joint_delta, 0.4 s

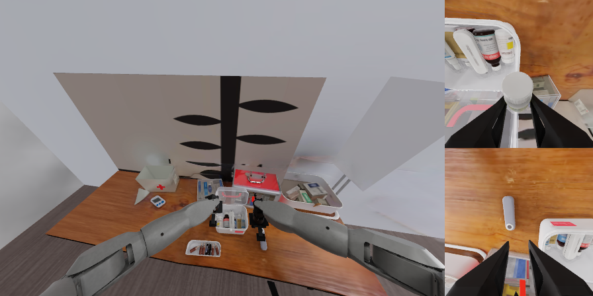R joints -43 -39 80 87 50 30 72, 493 -156 149, -1 -13 -99, 9 99 -13, 35. L joints 37 34 -69 -83 -79 -31 54, 591 110 163, 35 -1 -94, 1 100 -1, 40. Torso joints -150. Base. Camera 151 59 975, 81 0 -58, 1 -100 0

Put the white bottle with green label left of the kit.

R478580510419488492566499 L487553500480462523431460 B500500498
